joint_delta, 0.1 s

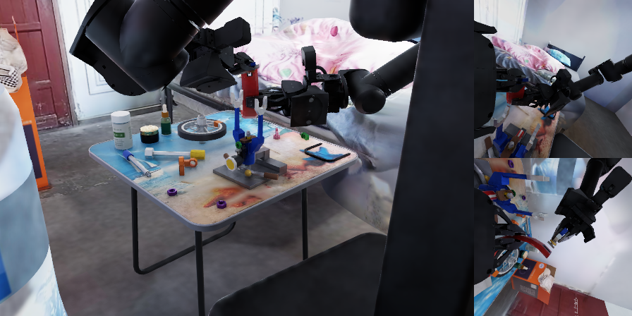R joints -11 -41 62 -79 -22 -36 3, 410 -62 162, 61 79 -6, 78 -58 22, 7. L joints -29 37 -52 -89 -19 -38 -34, 396 -37 254, 4 -94 -35, -45 29 -84, 8. Camera -349 657 461, 69 -61 -40, -66 -75 0

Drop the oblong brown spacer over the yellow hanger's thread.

R499501501501500499501493 L498495498505498499501492
